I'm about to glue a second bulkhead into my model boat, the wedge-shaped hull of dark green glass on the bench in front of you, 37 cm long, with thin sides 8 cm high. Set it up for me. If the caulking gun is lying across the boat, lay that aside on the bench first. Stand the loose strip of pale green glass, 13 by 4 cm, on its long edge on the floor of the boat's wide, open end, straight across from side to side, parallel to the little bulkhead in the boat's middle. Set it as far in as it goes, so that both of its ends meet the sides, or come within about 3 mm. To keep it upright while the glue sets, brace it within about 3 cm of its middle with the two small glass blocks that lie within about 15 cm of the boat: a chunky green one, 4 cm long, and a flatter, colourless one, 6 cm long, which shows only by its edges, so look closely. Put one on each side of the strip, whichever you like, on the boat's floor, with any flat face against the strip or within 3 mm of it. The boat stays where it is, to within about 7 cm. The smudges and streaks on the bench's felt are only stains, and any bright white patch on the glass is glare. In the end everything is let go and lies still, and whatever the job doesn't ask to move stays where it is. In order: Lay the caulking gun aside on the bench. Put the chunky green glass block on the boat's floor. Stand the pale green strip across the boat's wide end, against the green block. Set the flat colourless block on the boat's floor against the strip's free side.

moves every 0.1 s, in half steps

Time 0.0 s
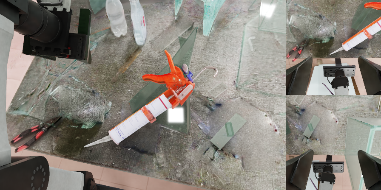C561 R584601306510587547597500478087 L449603333511589544598498479087

L510508498502504500500
L520516497502508502500
L540530496507516503500
L556530493513524504500
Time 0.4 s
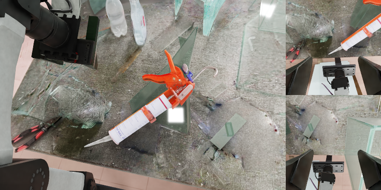C561 R584601306510587547597500478087 L453609332513591540596498474087

L562528493521528505500
L561526499523526505500
L559530505525526506500
L560530511525526506500
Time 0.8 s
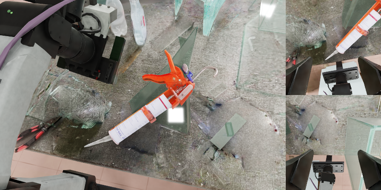C561 R584601306510587547597500478087 L464617329518590541591501458087

L560532511525526506500
L560528511525526504500
L560528511527526504500
L562528511527528504500
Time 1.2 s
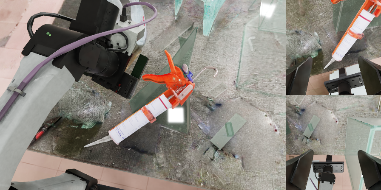C561 R584601306510587547597500478087 L474626327522588542583505444087

L562528511527528504500
L565526512527528502500
L565526514527528502500
L565526514527528502500
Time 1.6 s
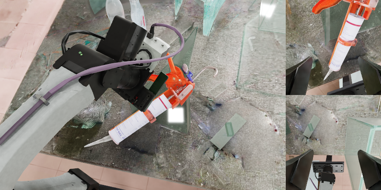C561 R584601306510587547597500478087 L485635326527586542572511432087

L563524515525526502500
L557522515522522501500
L547520517520518501500
L535524517516512502500
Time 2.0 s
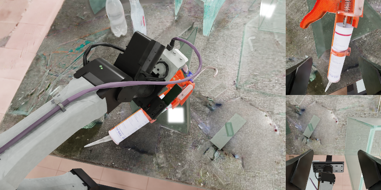C561 R584601306510587547597500478087 L493640325532584544563516424087

L525522516512508502500
L517520516512506500500
L512516514510504500500
L512514512510504500500
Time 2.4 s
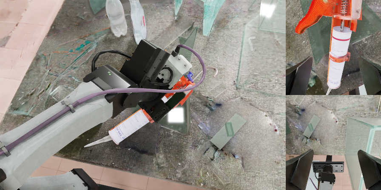C561 R584601306510587547597500478087 L495644326533583545561518423087

L512506512510504500500
L510510511508502501500
L505512509506502501500
L503516510506502501500
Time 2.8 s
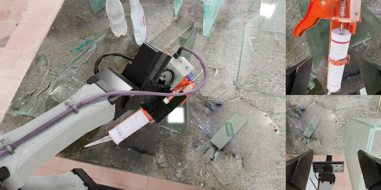C561 R584601306510587547597500478087 L495646326534583545560518422087

L503512508506502501500
L503504510506500501500
L505498509506500501500
L503498510506500501500
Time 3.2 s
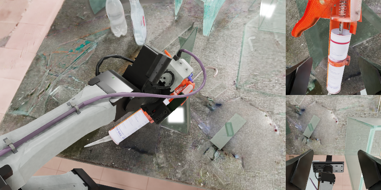C561 R584601306510587547597500478087 L495647326534582546560519422087

L503498510506500501500
L503496508506500501500
L503496508506500501500
L503498508
L503498508
L503498508
L503498508
L503498506
L501498506
L501498504
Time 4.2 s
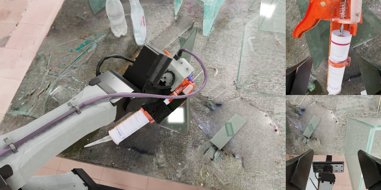C561 R584601306510587547597500478087 L496647327533582547560520422087

L501500504
L501500504
L501500504
L501500504
L501500504
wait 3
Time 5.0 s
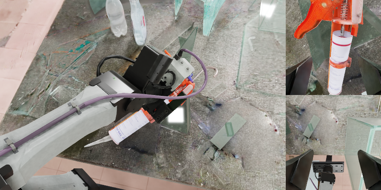C561 R584601306510587547597500478087 L496647327533581548560521423087

hold
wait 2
L500514500
L502528500
L502548502
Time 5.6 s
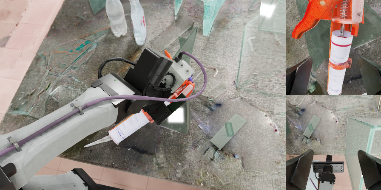C561 R584601306510587547597500478087 L496650327533582547560521422087

L505554505
L507548507
L510524511505500495500
L512514512507500493500
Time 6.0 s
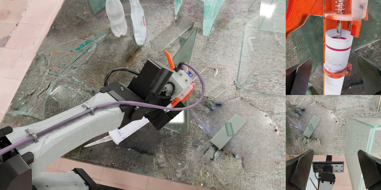C561 R584601306510587547597500478087 L495659326532583546559521422087

L512512512505500493500
L507518509
L505518505
L505516505
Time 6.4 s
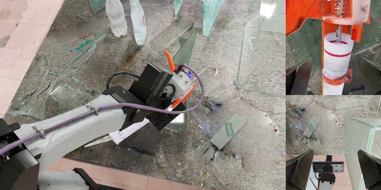C561 R584601306510587547597500478087 L496662327533582547559521422087

L505510505
L505512505
L505512503
L505512503
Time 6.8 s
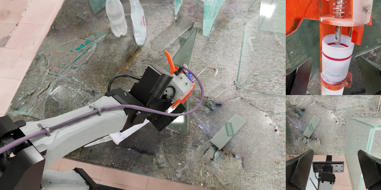C561 R584601306510587547597500478087 L496664327533582547559521422087

L502508502
L505502503
L502498502
hold
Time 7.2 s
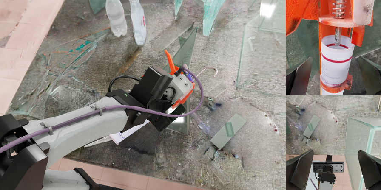C561 R584601306510588547597500478087 L496665327533581548560521423087

hold
hold
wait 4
L502498500500500500460
L502498500500500500460
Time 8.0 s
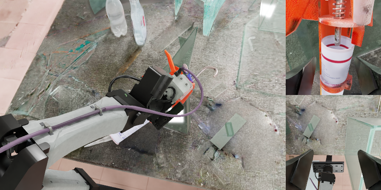C561 R584601306510588547597500478087 L496665327533581548560521423062

L502498500500500500460
L502498500500498498468
L502498500500500498469
L502498500500500498469
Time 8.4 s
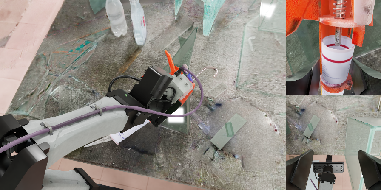C561 R584601306510588547597500478087 L496665328533581548560522423051

L502486500
L502470500500502500490
L500444500500506502490
L500416500500508502490
L498390502502510502490
L502368510508510497490
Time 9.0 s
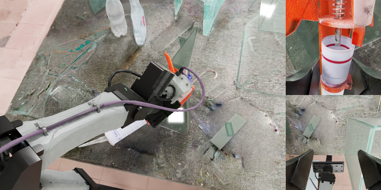C561 R584601306510588547597500478087 L494661325529586542556520420051

L485370521509498491490
L460384528508484489490
L432414533502470490490
L417438529498462490490
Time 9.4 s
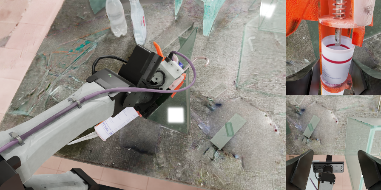C561 R584601306510588547597500478087 L486653328526587542563518425051

L420448531498458486490
L426448534500456484490
L431446539501454482490
L434448545503454481490
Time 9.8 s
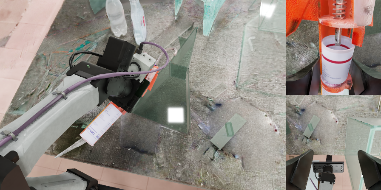C561 R584601306510588547597500478087 L471654330516590541580513441051

L435450550503454481490
L436456556502454484490
L438466560500454484490
L438474560498454486490
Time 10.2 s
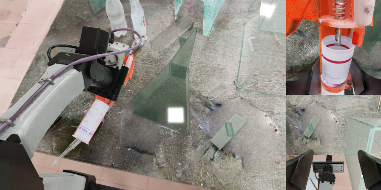C561 R584601306510588547597500478087 L458653337509591540592507462051

L438476560498454486490
L439476564498452486490
L440476568498452486490
L440478570498452488490
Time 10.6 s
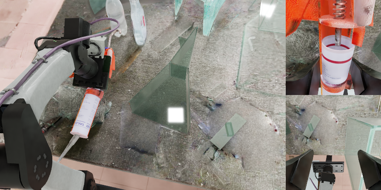C561 R584601306510588547597500478087 L447656344503593536599503485051

L442482570498452488490
L444486567496452488490
L452502558497458490490
L459518549499464492490
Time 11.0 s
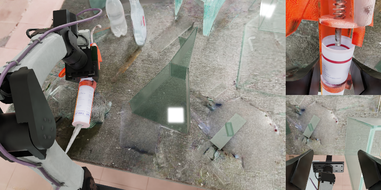C561 R584601306510588547597500478087 L438661353499595531600499506051

L476528530501476494490
L486528528506484497490
L492510530512490498490
L496512525512492498490
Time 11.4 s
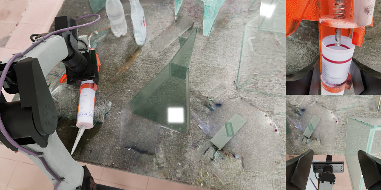C561 R584601306510588547597500478087 L437668354499596528599497512051

L497516519510492498490
L497518519508492499490
L497512517508492499490
L495506519508494499490
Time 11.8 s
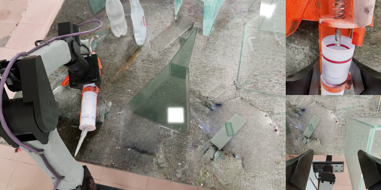C561 R584601306510588547597500478087 L437673354499596528599497513051

L495500521510494498490
L495500521510494498490
L497500517508494499490
L496502515506494499490
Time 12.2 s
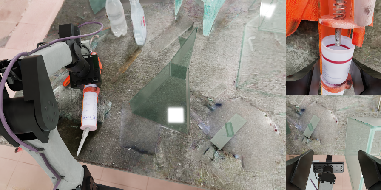C561 R584601306510588547597500478087 L437675355499595530599497513051

L496506511504494499490
L497506509504494499490
L497506509504494499490
L497506509504494499490
L497506509504494499490
L497506509504494499490
L497506509504494499490
L497506509504494499490
L497506509504494499490
L497506509504494499490
L497506509504494499490
L497506509504494499490
L497506509504494497490
L497506509504494499490
L497506509504494499490
L497506509504494499490
L497506509504494499490
L497506509504494499490
L497506509504494499490
L497506509504494499490
L497506509504494499490
L497506509504494499525
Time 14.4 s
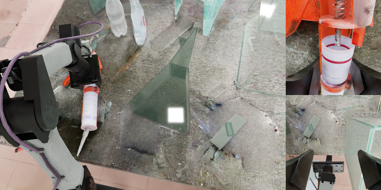C561 R584601306510588547597500478087 L437675355499595531599497513052

L497506509504494499525
L497506509504494497522
L498504498
L498506490494498499500
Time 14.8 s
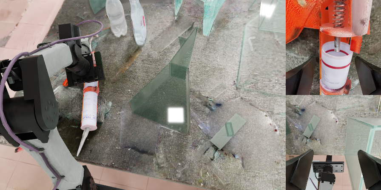C561 R584601306510588547597500478087 L436675358498593535599496514075

L498506486492498499500
L498506484492500499500
R500488500 L498494486492500499500
R498476500 L498482484492500499500
R480488503498496500500 L498456484492500499500
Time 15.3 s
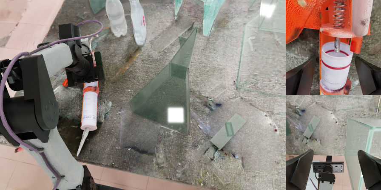C561 R584599307511587548598500478087 L436675358498594535599496515075

R462506502496492501500 L498432484492500499500
R449538500494490503500 L498406486494500499500
R451558497494492503500 L498390484
R458558502500494500500 L499382478
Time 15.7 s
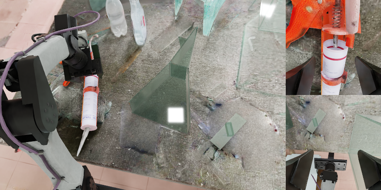C561 R576608306504591541599503485087 L436666361498593536599496515075

R463548512508496497500 L500382474492500499500
R465546520511496494500 L501386467490500500500
R465548522511496494500 L500388464490500500500
R465548524511496494500 L502388457490500500500
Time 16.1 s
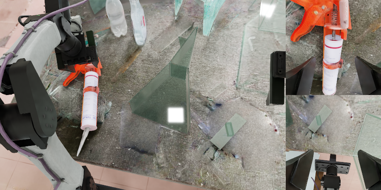C561 R569620306502592538599502490087 L436653362498593537599496515075

R465548526512496496500 L502386457490500500500
R465550526512496496494 L502400457490500500500
R465550526512496496494 L501416455490500500500
R465550526512494496487 L501450453488500498500
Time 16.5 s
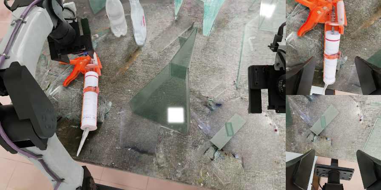C561 R562632307500593537600502496080 L436642363498593537599496515075

R464548526512496496491 L501470455488500498500
R464548526512496498483 L502484459490500500500
R464550526512496498488 L501492465492500499500
R466554528512496498482 L501498465492500499500
